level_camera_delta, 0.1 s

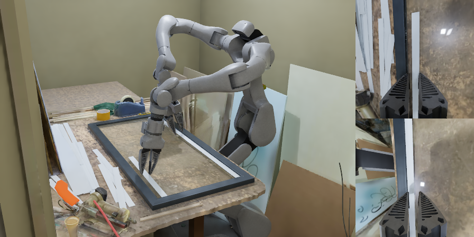R 1 776 1922, 24 96 13, -86 27 -43, 33. L -138 779 1467, -20 97 -10, 88 22 43, 30. Camera 816, 0 34 94, 100 0 0

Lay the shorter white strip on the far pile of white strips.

R502500501491500515497 L497497500505500488501
